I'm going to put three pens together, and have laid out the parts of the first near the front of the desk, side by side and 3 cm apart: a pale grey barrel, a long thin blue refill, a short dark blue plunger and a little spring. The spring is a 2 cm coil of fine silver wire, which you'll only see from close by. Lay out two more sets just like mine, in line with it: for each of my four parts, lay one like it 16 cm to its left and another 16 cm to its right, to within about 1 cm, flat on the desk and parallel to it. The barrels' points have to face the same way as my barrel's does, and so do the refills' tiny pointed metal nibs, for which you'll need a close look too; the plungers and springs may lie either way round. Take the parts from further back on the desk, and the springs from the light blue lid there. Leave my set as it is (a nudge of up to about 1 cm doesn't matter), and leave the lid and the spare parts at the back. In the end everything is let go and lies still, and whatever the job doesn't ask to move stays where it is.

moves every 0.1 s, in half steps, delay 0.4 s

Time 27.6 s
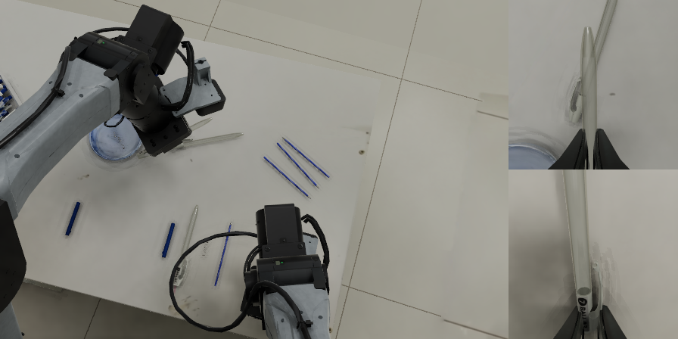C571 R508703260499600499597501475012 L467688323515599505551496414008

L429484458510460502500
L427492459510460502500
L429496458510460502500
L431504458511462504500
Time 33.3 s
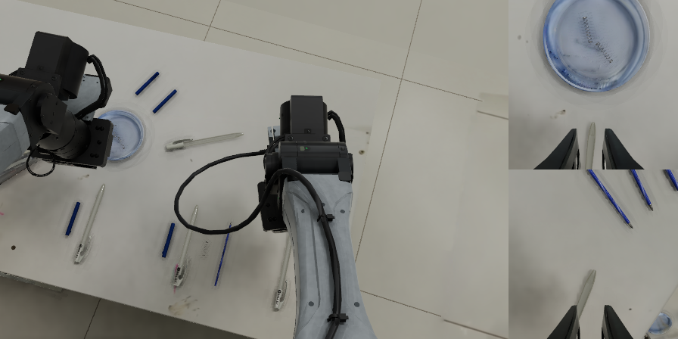C571 R515687295499600506599500517017 L439686320502599513599499487018

R517520560494460503500 L501522532486488502500
R515522548494460503500 L500526526486488502500
R515524542494460503500 L497528523486488502500
R510522523494470503500 L496526511486490502500
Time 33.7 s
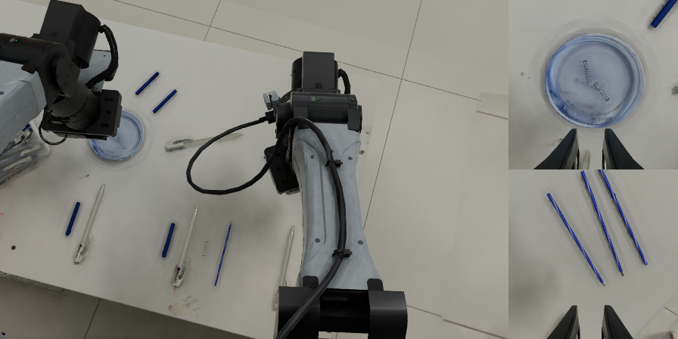C571 R517687308498600508594499533017 L441686327502599510600499492018

R509524517495470505500 L495528505486490502500
R507526517495470505500 L494530501488490502500
R507526517495474505500 L494528501488492502500
R506532511495474505500 L494530501490492502500
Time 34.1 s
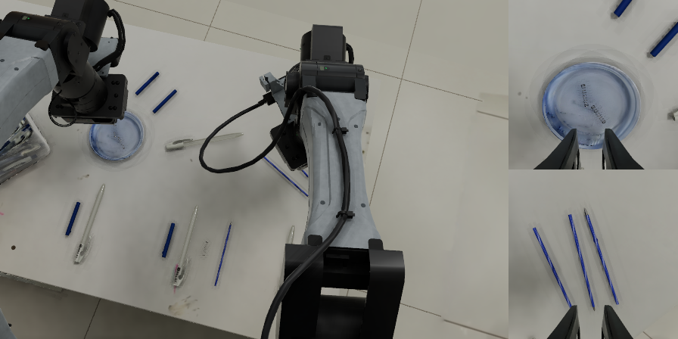C571 R520689317497600508586498551017 L442688333501600506600499497018

R504534501495476505500 L494528501490492502500
R504534499495474505500 L494530499490490502500
R504532499495482505500 L494526499490492502500
R504538497495484505500 L494528499492494501500
